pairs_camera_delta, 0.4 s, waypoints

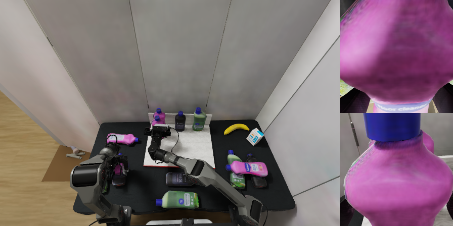R -73 83 1029, 4 -57 82, 100 4 -2, 99. L -353 330 918, -35 69 63, 24 72 -65, 65. Camera 975, -2 -65 -76

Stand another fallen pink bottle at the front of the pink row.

R: position x=+1 y=+28 z=+3 rotation rx=-2.5 ry=+1.3 rz=-0.6 grip=+1 | L: position x=-1 y=-8 z=-7 rotation rx=+0.5 ry=+0.3 rz=+0.3 grip=-40
